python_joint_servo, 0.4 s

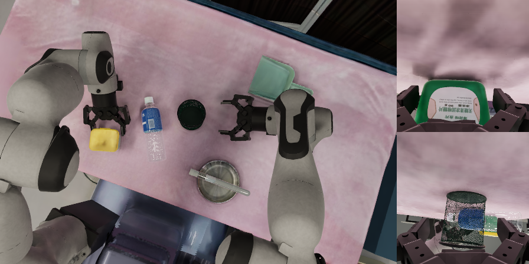R joints 3 50 3 -90 58 103 -12, 583 1 66, -33 82 -47, -90 -42 -10, 82. L joints 3 40 13 -114 -18 97 -45, 359 302 22, -71 -40 -58, 49 -87 1, 85. Camera 391 -17 1154, 10 6 -99, 49 -87 0
right.servo_j([0.053, 0.871, 0.048, -1.574, 1.010, 1.795, -0.215])
right.gripper.move(0.082)
left.servo_j([0.057, 0.694, 0.221, -1.988, -0.318, 1.692, -0.787])
left.gripper.move(0.085)

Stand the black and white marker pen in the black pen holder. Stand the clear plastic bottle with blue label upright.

right.servo_j([0.043, 0.562, -0.028, -1.947, 0.899, 2.124, -0.769])
right.gripper.move(0.067)
left.servo_j([0.063, 0.692, 0.251, -1.835, -0.298, 1.536, -0.808])
